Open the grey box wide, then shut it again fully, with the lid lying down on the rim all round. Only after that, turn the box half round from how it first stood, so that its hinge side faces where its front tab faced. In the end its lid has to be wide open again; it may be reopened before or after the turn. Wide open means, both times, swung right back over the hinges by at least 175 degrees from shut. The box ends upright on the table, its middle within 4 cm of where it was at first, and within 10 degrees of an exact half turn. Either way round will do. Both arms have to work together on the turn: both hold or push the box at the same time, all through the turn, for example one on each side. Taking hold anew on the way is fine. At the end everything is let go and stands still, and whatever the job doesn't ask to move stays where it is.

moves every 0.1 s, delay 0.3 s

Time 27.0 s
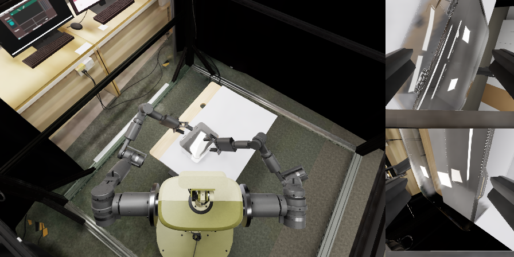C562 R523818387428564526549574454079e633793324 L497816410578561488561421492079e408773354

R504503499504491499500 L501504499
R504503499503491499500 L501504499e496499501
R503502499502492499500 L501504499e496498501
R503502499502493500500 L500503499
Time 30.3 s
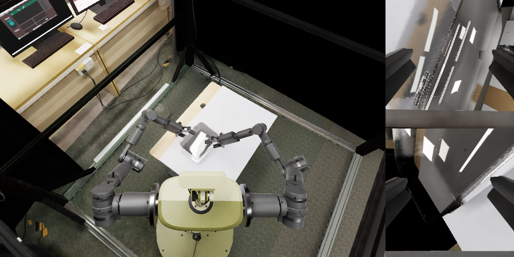C562 R527823390425566500566575499079e632784336 L501823405577563490563423492079e408779349

R499498513 L500501487500497501500
R498499514 L501501487
R496499514 L503500486500498500500
R496498513 L503500487
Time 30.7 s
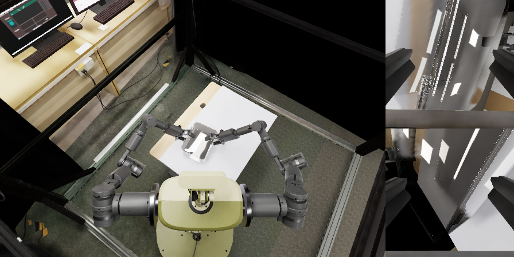C562 R527824395425566500566575499080e630783339 L501823400575566494566425495080e406785344

R495498513 L503501487
R494499513 L504501487
R494499513 L505500488
R494499513 L505500488
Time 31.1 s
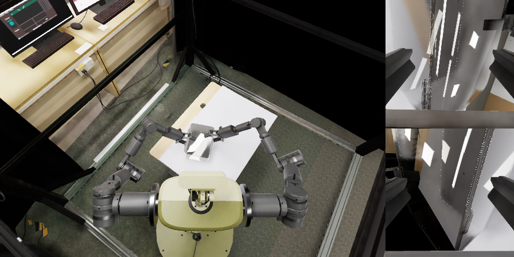C562 R526824401425566500566575499080e626781342 L502823394575566496566425497080e405789340

R494499512 L504500487
R494498512 L505500487
R493499512 L506500488
R491499512 L507500488
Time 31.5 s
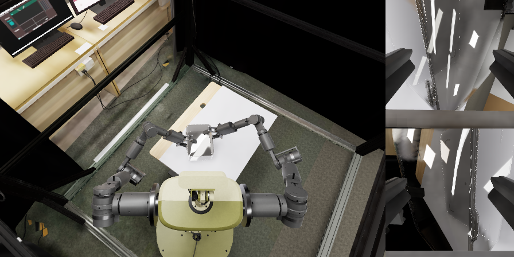C562 R525824407425566500566575500080e621778346 L503824389575566496566425498080e405792337

R491498511 L508500489
R490498510 L509500490
R489499510 L509500490
R489499509 L509500491
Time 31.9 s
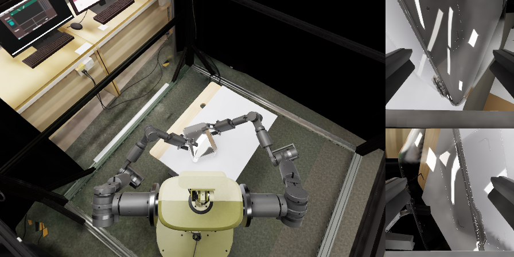C562 R522823413425566501566575500080e616775349 L505824384575566496566425498080e406794334

R496500510 L504500490
R502500511 L498501488
R502500507 L497501493
R505495500 L494497500
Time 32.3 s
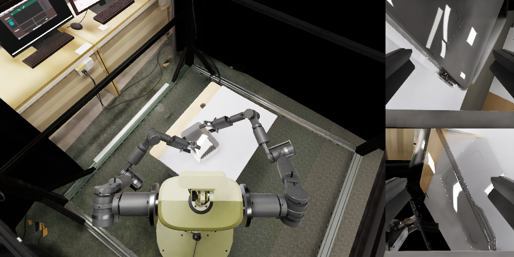C562 R518823417425566501566575500080e611771352 L509824379575566495566425498080e407796332

R509492496 L491493504
R510493496 L490493505
R510493495 L490493505
R511493495 L490492506
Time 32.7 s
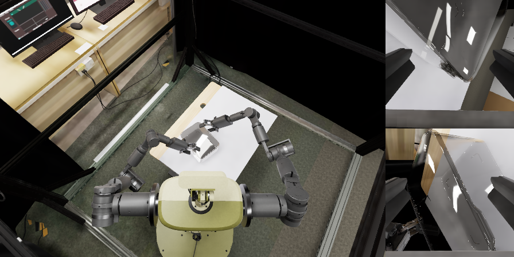C562 R519822418425566500566575500080e611770353 L508823377575566495565424496080e406797330

R511494495 L490492505
R508493494 L490492505
R508492493 L491492506
R508492492 L491492506
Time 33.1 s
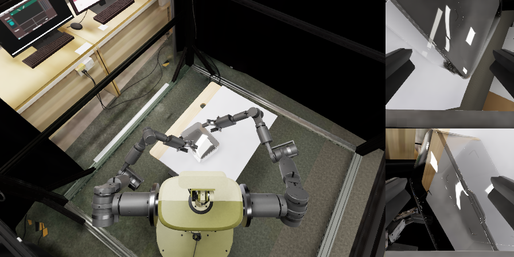C562 R524819416425566500566575500080e616771352 L504820380575566495565424497080e404795332

R504496496 L495495504e493495505
L499499501
hold
hold
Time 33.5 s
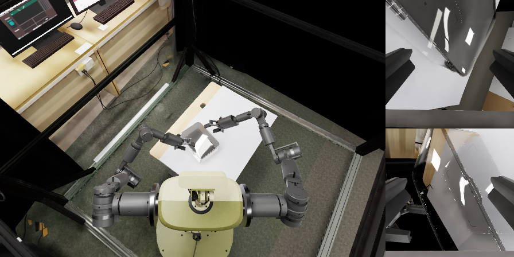C562 R527815414425566500566575500080e620772351 L500816382575565495565424497080e402794334

hold
R503502495 L496502504
R506505490 L492504508
R508506489 L490505509
R507505490 L491504508
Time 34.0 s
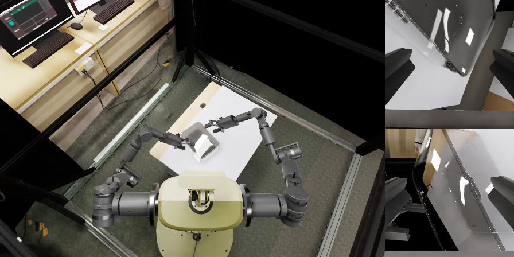C562 R527815413425566501566575500080e620772350 L500817382575566495565424497080e400793335

R506505490500501500500 L493505509
R507506489 L493505510
R507506489500501500500 L492505511
R506505490 L493504509
